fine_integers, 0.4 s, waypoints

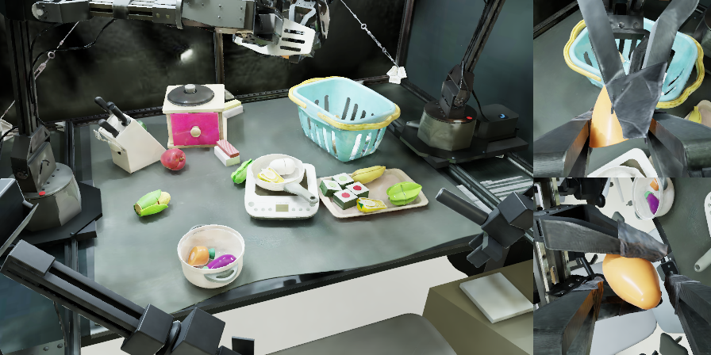R -16 -46 313, -54 67 -50, 37 -34 -86, 43. L -12 -41 302, 61 -60 -51, -70 -72 0, 26. Camera -880 302 635, 79 -27 -56, -32 -95 0
-1595,-4577,31267,-19679,-7752,3667,4281,-1204,-4149,30200,22674,-9194,12846,2579

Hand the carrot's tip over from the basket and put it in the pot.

1779,-6822,31955,-19916,-7846,3026,3552,-1213,-4159,30202,22684,-9183,12830,745
